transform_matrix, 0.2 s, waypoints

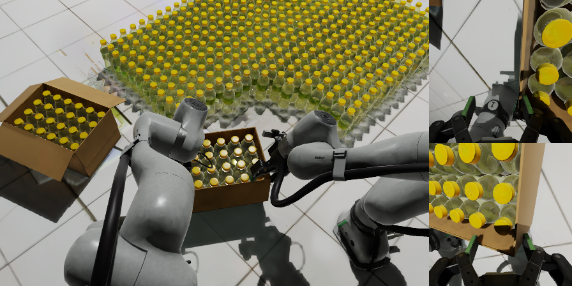R 176 -36 180, -1 42 -91, 2 -91 -42, 80. L 218 303 206, -15 39 -91, -7 -92 -39, 80. Camera -321 247 1191, 55 -12 -82, -19 -98 2
right matrix: 1.000 0.021 -0.010 0.176 0.023 -0.908 0.418 -0.036 -0.001 -0.418 -0.908 0.180; gripper: 0.080
left matrix: 0.986 -0.070 -0.149 0.218 -0.006 -0.920 0.393 0.303 -0.164 -0.387 -0.907 0.206; gripper: 0.080

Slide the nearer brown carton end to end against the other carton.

right matrix: 1.000 -0.026 0.014 0.177 -0.029 -0.900 0.436 -0.009 0.001 -0.436 -0.900 0.186
left matrix: 0.983 -0.112 -0.146 0.226 -0.037 -0.898 0.439 0.341 -0.180 -0.426 -0.886 0.198
